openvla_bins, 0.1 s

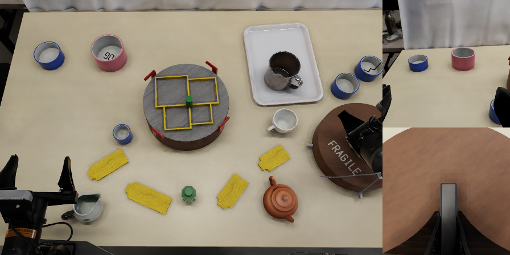R 421 33 808, 43 6 90, 56 77 -32, 14. L -304 72 681, -2 -85 52, 100 2 8, 100. Camera 849, -1 -37 -93

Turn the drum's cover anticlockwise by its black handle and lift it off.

128 129 130 128 128 128 0 128 128 128 128 128 128 255
